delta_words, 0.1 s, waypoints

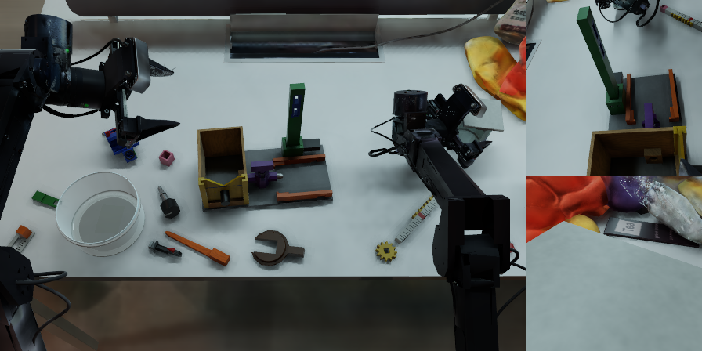R 437 793 591, 91 25 33, 34 -1 -94, 87. L -154 574 487, 86 45 25, 16 21 -96, 87. Camera 852, 0 86 51, 100 0 0

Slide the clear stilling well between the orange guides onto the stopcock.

R down 2 away 4 ccw 1 close 41 L near 1 tipaway 0 open 1
